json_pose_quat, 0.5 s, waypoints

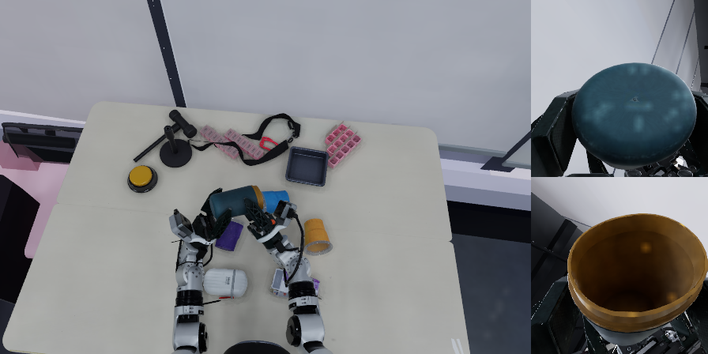R 411 58 235, 55 60 58, 50 33 -80, 66. L 396 101 251, 52 -45 72, -84 -40 36, 65. Camera 37 5 1104, 45 1 -89, 6 -100 2
{"right": {"position": [0.411, 0.058, 0.235], "rotation": [0.803, -0.436, 0.136, -0.383], "gripper": 0.066}, "left": {"position": [0.396, 0.101, 0.251], "rotation": [0.547, 0.370, -0.030, 0.750], "gripper": 0.065}}

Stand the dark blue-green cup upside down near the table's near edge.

{"right": {"position": [0.411, 0.057, 0.234], "rotation": [0.800, -0.440, 0.136, -0.384], "gripper": 0.082}, "left": {"position": [0.397, 0.100, 0.249], "rotation": [0.547, 0.374, -0.030, 0.748], "gripper": 0.024}}
